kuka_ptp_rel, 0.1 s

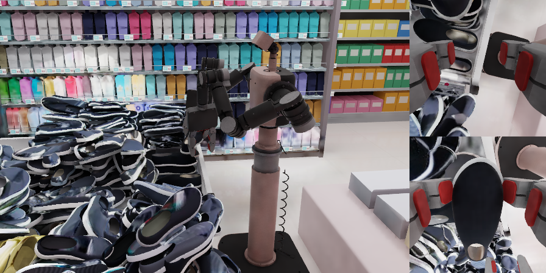R joints -33 101 -144 105 50 -125 15, 377 -146 310, 12 16 -98, -94 34 -6, 64. L joints -148 -105 132 -94 -52 122 -2, 368 103 324, -1 -32 -95, -98 -19 8, 84. Camera 525 1774 1015, -10 -93 -34, -99 10 0

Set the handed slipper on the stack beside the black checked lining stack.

R: PTP_REL {A1 -0.47, A2 0.12, A3 -0.28, A4 0.52, A5 -0.92, A6 -0.35, A7 3.64}
R: GRIP(15.6)
L: PTP_REL {A1 0.00, A2 -0.43, A3 0.00, A4 0.68, A5 0.42, A6 0.07, A7 -2.56}
L: GRIP(85.8)
